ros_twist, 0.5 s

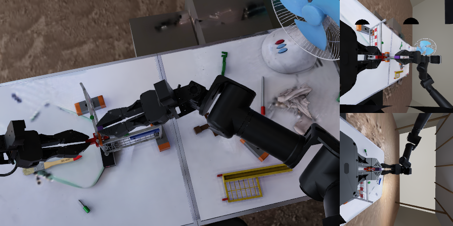R 462 94 233, 2 97 -23, 100 -2 0, 12. L 462 160 175, -2 -86 -51, -100 2 1, 13. Camera 150 21 1112, 32 -11 -94, -33 -94 0

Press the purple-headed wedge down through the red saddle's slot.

right_twist: {linear: {x: -0.003, y: 0.004, z: -0.004}, angular: {x: 0.00, y: 0.02, z: 0.01}}
right_gripper: {position: 0.008}
left_twist: {linear: {x: 0.000, y: 0.000, z: 0.000}, angular: {x: 0.00, y: 0.00, z: 0.00}}
left_gripper: {position: 0.000}
